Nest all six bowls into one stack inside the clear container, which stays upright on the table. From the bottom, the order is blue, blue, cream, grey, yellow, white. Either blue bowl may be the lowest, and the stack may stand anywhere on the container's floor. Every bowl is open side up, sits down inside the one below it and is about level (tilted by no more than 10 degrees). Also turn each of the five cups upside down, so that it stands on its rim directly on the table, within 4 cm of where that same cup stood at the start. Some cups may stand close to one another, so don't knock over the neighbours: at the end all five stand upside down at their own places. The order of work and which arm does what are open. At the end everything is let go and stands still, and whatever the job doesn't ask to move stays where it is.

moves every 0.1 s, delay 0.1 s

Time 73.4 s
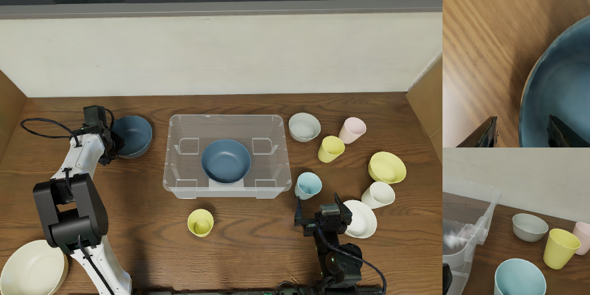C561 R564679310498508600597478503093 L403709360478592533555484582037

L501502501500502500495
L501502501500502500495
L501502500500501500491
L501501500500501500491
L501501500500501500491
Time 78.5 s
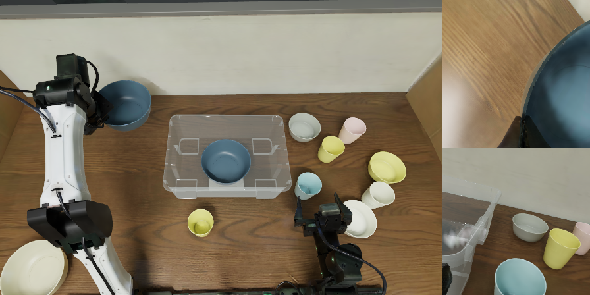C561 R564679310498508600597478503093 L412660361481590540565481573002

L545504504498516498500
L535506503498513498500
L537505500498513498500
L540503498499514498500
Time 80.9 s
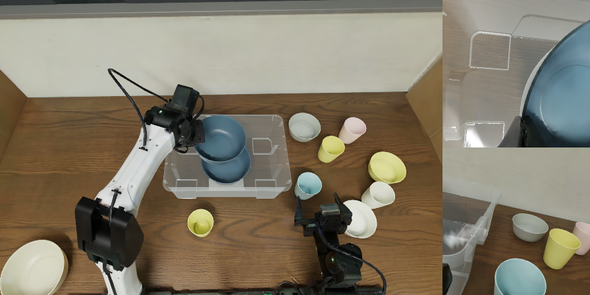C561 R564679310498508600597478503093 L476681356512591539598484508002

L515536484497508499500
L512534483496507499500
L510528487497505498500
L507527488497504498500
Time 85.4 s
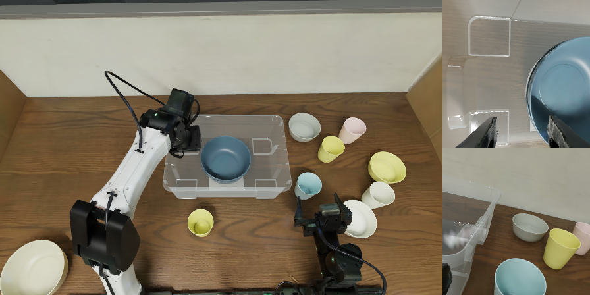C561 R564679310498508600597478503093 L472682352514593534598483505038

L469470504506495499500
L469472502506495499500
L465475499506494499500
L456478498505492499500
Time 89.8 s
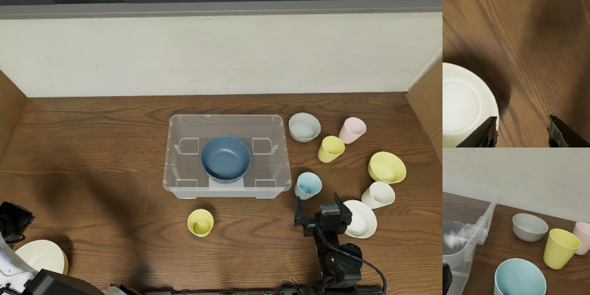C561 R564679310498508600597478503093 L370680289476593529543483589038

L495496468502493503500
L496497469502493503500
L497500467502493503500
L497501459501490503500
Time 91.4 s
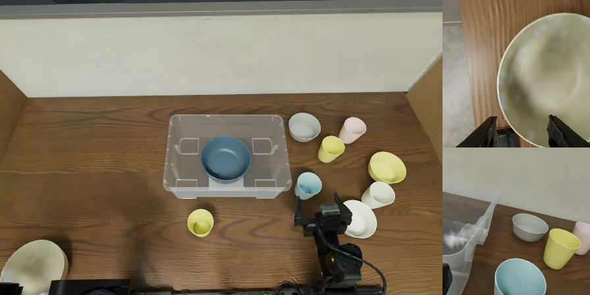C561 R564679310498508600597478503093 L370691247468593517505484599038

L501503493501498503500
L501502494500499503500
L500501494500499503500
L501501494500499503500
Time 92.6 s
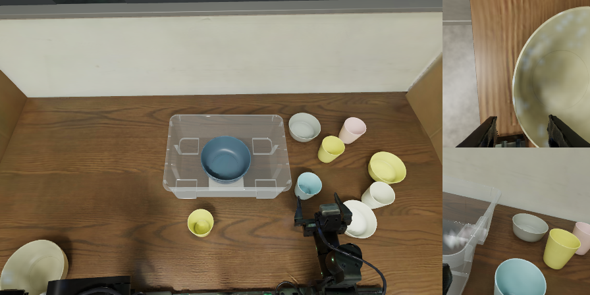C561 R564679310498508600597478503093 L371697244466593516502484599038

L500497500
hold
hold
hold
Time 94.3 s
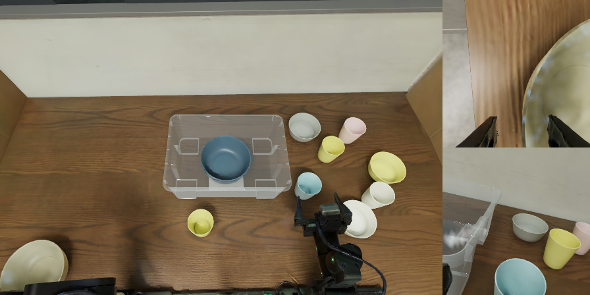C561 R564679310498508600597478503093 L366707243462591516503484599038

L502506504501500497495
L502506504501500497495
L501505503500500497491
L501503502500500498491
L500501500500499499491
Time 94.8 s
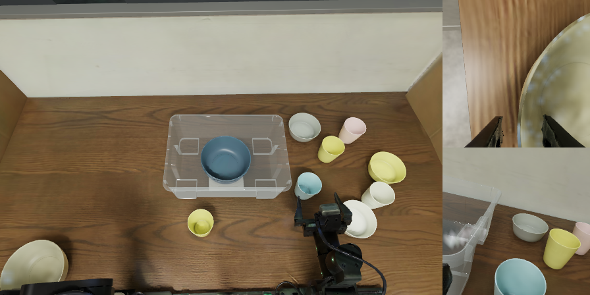C561 R564679310498508600597478503093 L367709245464592517503483598028

L499499499500499500491
L500499499500500500491
L500499499499500500491
L500499499499500500493
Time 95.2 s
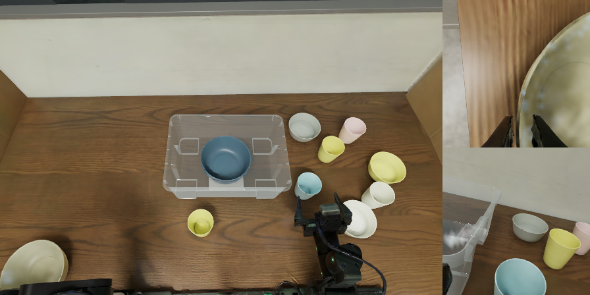C561 R564679310498508600597478503093 L367709245464592517503482598014

L499499499499500500494
L499499499499500500495
L499499499499500500495
hold
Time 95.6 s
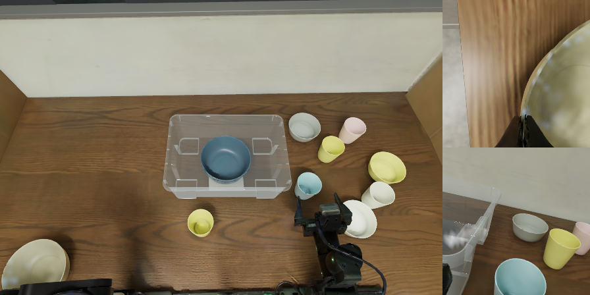C561 R564679310498508600597478503093 L367709245464592517502482598004

hold
hold
L492481499499500505506
L486462498499500509500
L487463498499500508500
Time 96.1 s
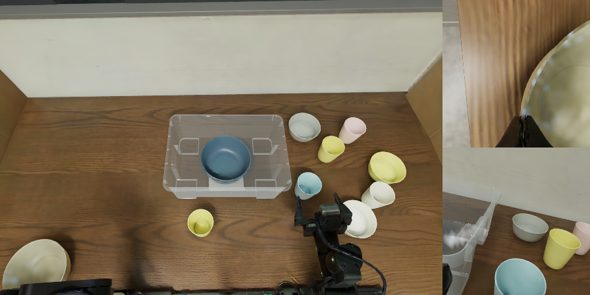C561 R564679310498508600597478503093 L367708245466592517502483599004

L490468500500500507500
L498480501501501502500
L502486501501501500500
L499485501
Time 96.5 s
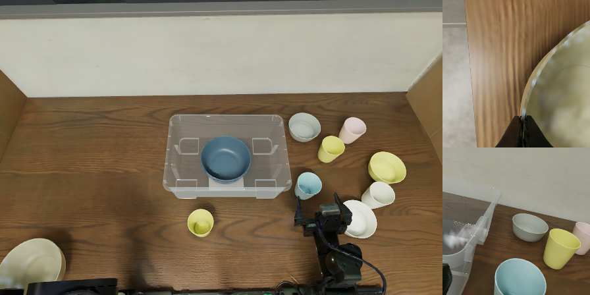C561 R564679310498508600597478503093 L367703244466593516502483599004

L496486501501500504500
L494487501501500504500
L493486501501500505500
L492487501501501505500
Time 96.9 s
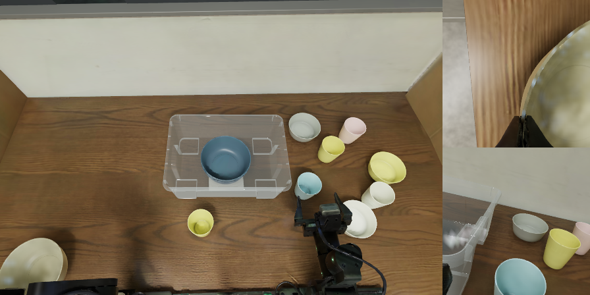C561 R564679310498508600597478503093 L368702244468593516501483599004

L494488501501501505500
L493488501501501505500
L495490501501500504500
L496492501501500504500
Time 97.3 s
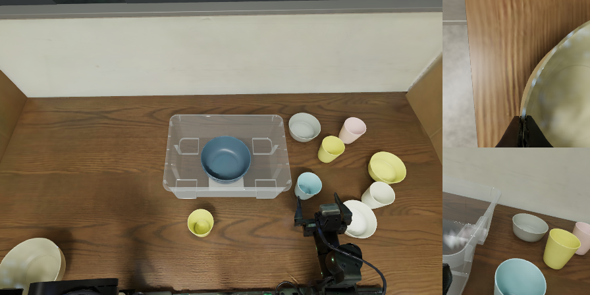C561 R564679310498508600597478503093 L367701244467593516502483599004

L498495501
L499498501
hold
hold
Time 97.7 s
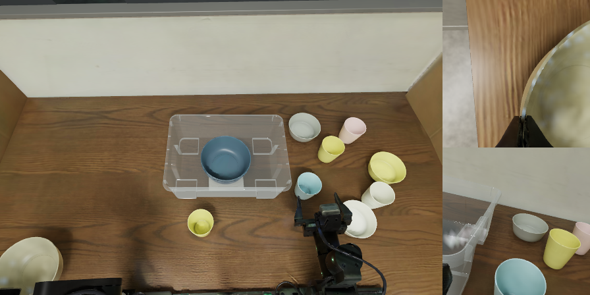C561 R564679310498508600597478503093 L367699245464592517502483599004

hold
hold
hold
hold
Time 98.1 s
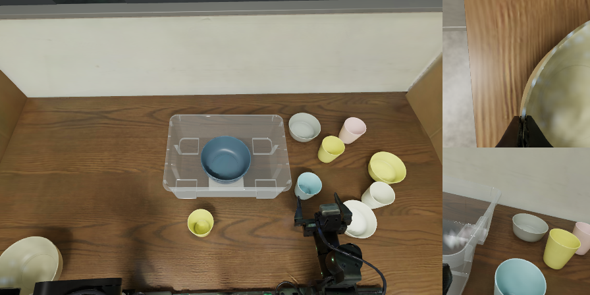C561 R564679310498508600597478503093 L367699245464592517503483598004

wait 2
L499493512500503499500
L497484524500506499500
L494473537500508500500
L493467542500507500500
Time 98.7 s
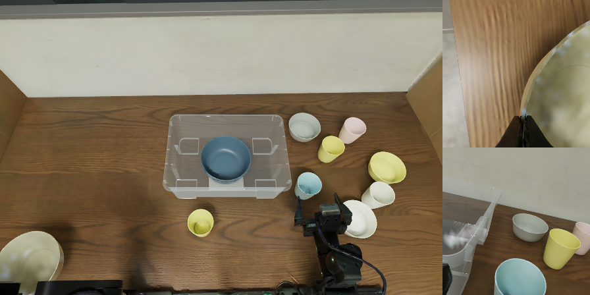C561 R564679310498508600597478503093 L366696250465591520509482598004

L496465547499507499500
L498465549498507498500
L501467551498506498500
L504469550497506497500
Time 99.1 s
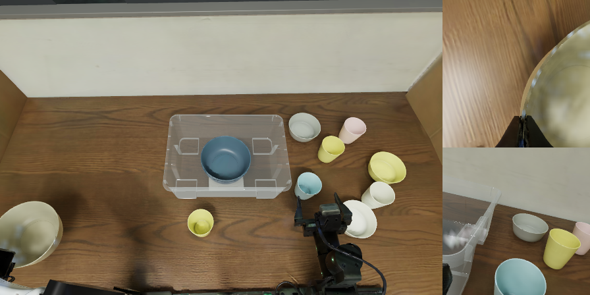C561 R564679310498508600597478503093 L365682268466590526524481595004

L506476543497504497500
L506482537497503498500
L507487532497502498500
L504493521496500498500
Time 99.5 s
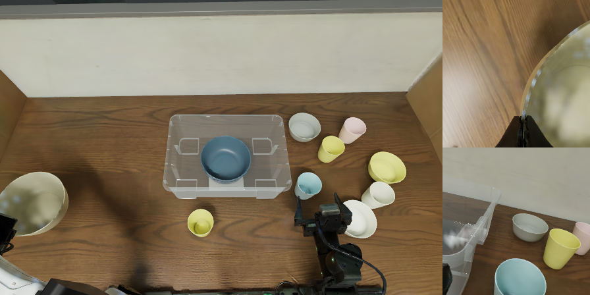C561 R564679310498508600597478503093 L368672285470590530535481592004

L505496522496501498500
L509497525496503498500
L513496532496505498500
L509498523497503499500
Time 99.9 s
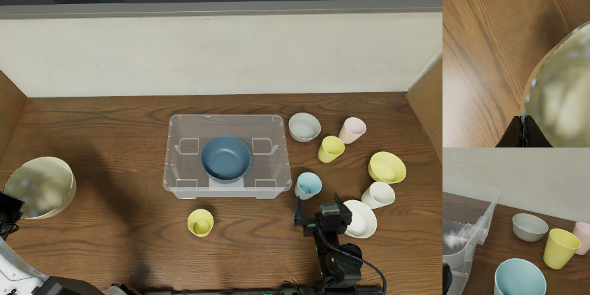C561 R564679310498508600597478503093 L372668295473591532541481589004

L510502523496503499500
L513504526496504499500
L518504533496506499500
L512505522496503499500
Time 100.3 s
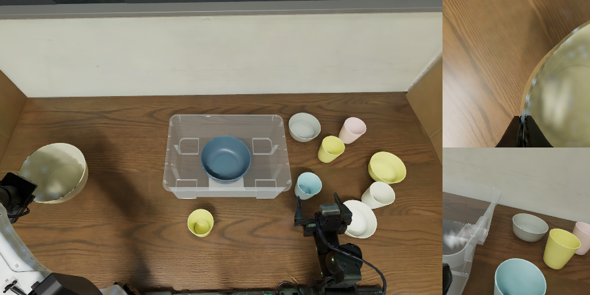C561 R564679310498508600597478503093 L377666306476590535549480585004

L513505521496503499500
L517506523496504500500
L522506529496506500500
L515506521496504500500
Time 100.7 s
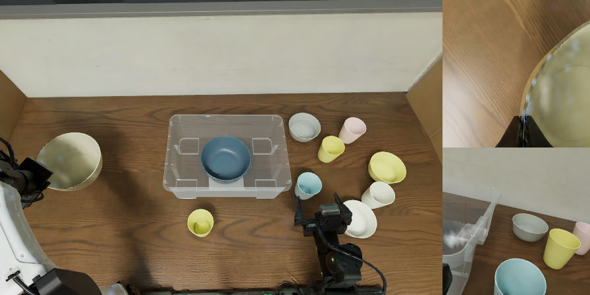C561 R564679310498508600597478503093 L384666315479591537557480580004

L515505521496503500500
L519505522496504500500
L526506527496506500500
L518507519496503500500
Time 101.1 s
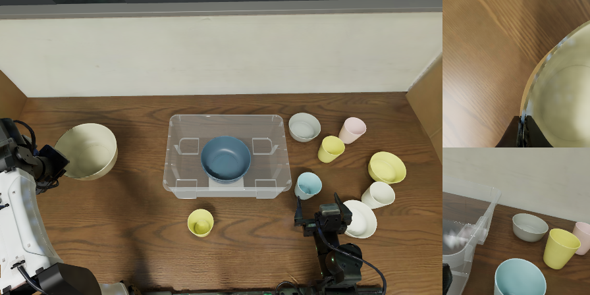C561 R564679310498508600597478503093 L392666324483590539564480574004

L519507517496503500500
L522506519496504501500
L529506523496506501500
L520507517496503501500
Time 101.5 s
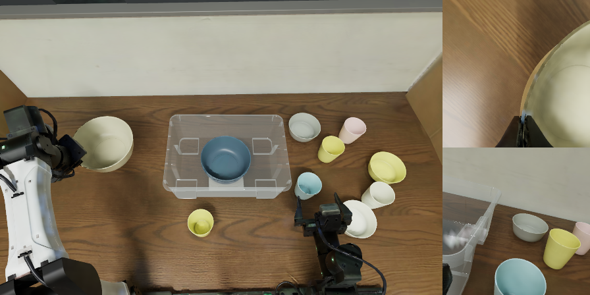C561 R564679310498508600597478503093 L401666331487590540571480568004

L521507514496502501500
L524506515496503501500
L531506519496505501500
L522507514496503501500
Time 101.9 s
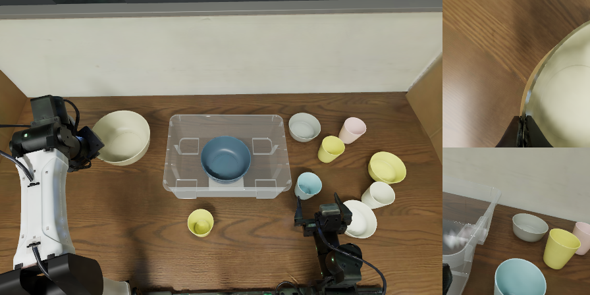C561 R564679310498508600597478503093 L412665337491590542576479561004

L522508512496503502500
L526507512496503502500
L533507514496505502500
L524508511496503502500
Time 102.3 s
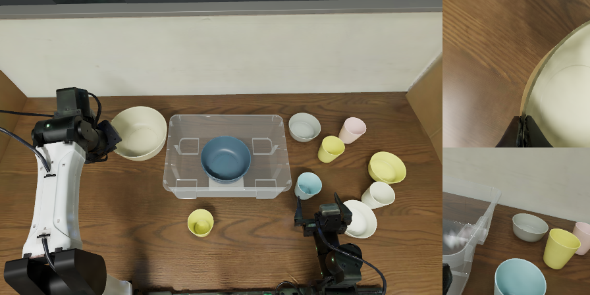C561 R564679310498508600597478503093 L423665342495590542581479554004

L523508509496503502500
L526508509496503503500
L534507510496505503500
L525508508496503503500
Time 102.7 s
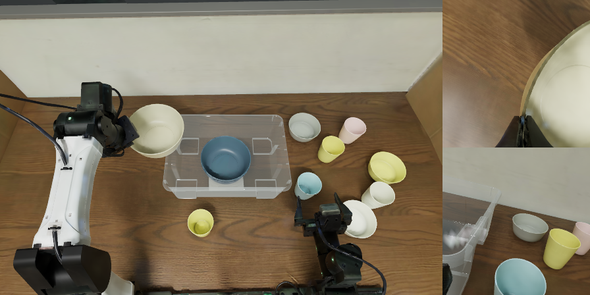C561 R564679310498508600597478503093 L434665346499591542586479547004

L524508507497502503500
L527508506497503503500
L535508506497504503500
L526508505497503503500
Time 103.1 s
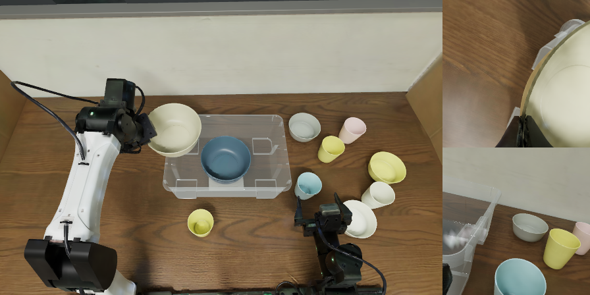C561 R564679310498508600597478503093 L445665348502591542589479540004

L525509503497502503500
L528509503497503504500
L534508503497504504500
L526509502497503504500
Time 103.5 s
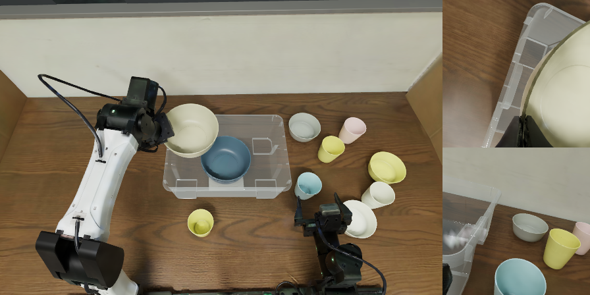C561 R564679310498508600597478503093 L457665349506591542592479532004

L524512500497502504500
L527513499497502504500
L534515499497503504500
L526514500498501504500
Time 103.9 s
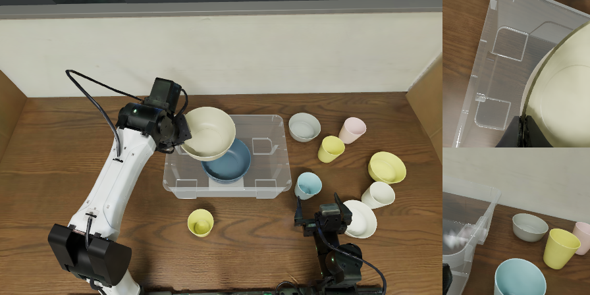C561 R564679310498508600597478503093 L469666348509591541594479525004

L520523501498499504500
L517531502499498504500
L517541499497497505500
L511555494494497506500
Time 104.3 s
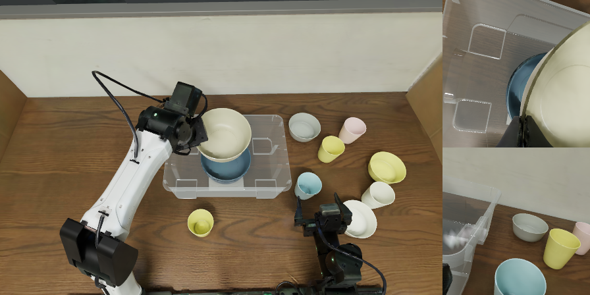C561 R564679310498508600597478503093 L479669349512590543595477521004

L505558496495496505500
L497554497495495506500
L493548496495495506500
L494543497496496506500
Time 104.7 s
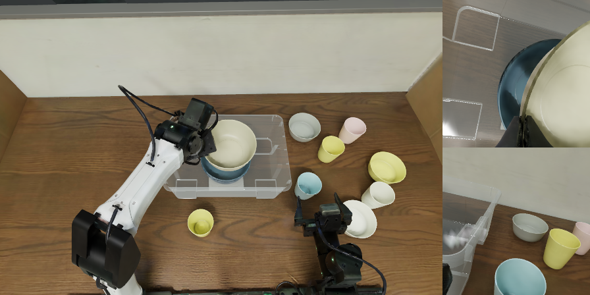C561 R564679310498508600597478503093 L483681348512590542595477521004

L493542497496496506500
L493536496496497506500
L493533496496497506500
L493532496496497506500
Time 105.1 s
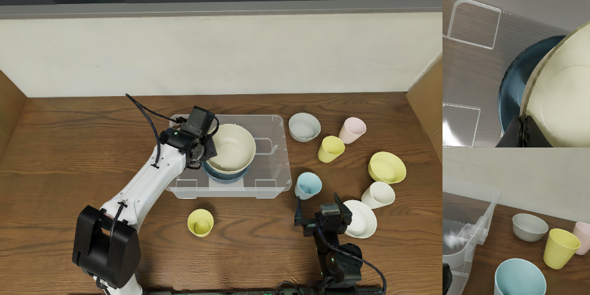C561 R564679310498508600597478503093 L483688348512590542595477522004

L493531496496497506500
L493531496495497506500
L493530496495497506500
L493530496496497506500
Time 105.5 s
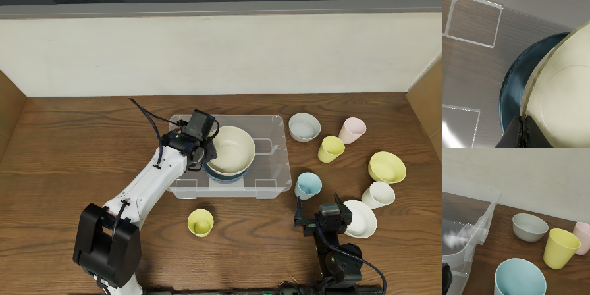C561 R564679310498508600597478503093 L484691348512590542595478522004

L493530496496497505500
L493528496496497506500
L493525496496497506500
L493523496496497506500
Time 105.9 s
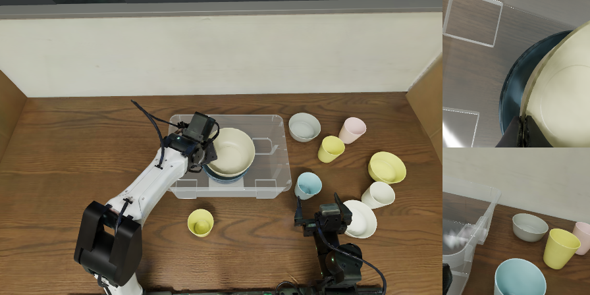C561 R564679310498508600597478503093 L484693348511590542595478522004

L493522496496497505500
L492522496496498505500
L492522495496498506500
L493518496496498505500
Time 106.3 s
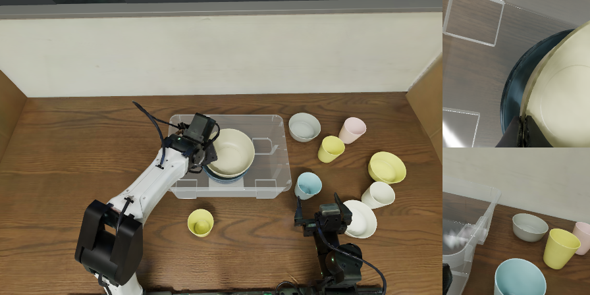C561 R564679310498508600597478503093 L483695348510591541595479523004

L496511498498499503500
L498504499
hold
hold
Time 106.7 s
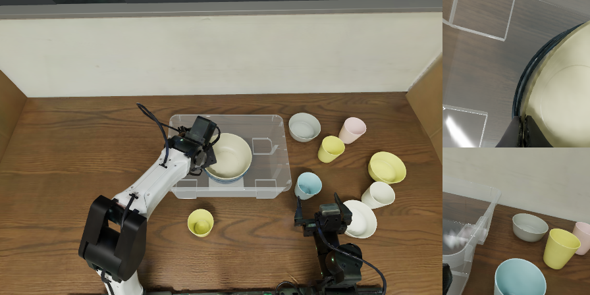C561 R564679310498508600597478503093 L482699347507592539595483525004

hold
L500499499500500500514
L500499499500500500514
L500499499500500500508
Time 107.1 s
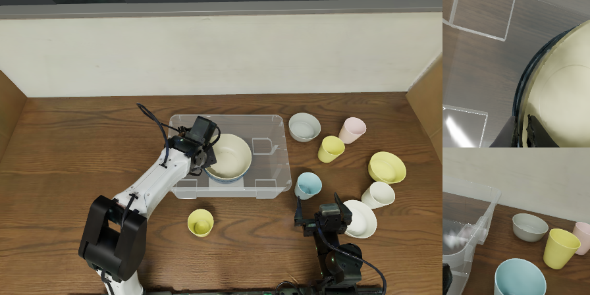C561 R564679310498508600597478503093 L482699347506592539595483525013

hold
hold
hold
R501477506498497497460 L502475505504500498500
R502455511496494494460 L505451509508500496500
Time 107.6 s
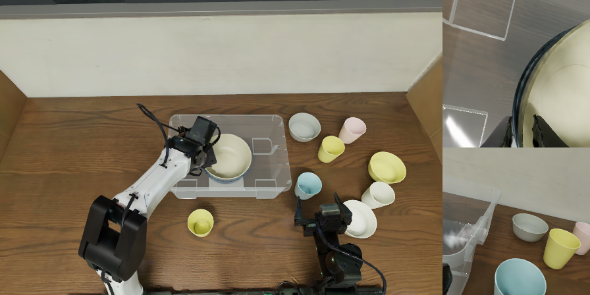C561 R564679311498509600597478504082 L482699347506592539595483525017

R501453524492489491464 L497441504508501497500
R497464534491484490482 L490434500509503497500
R494486527491485491492 L489446498508503498500
R493499527491486492500 L484455497511507499500
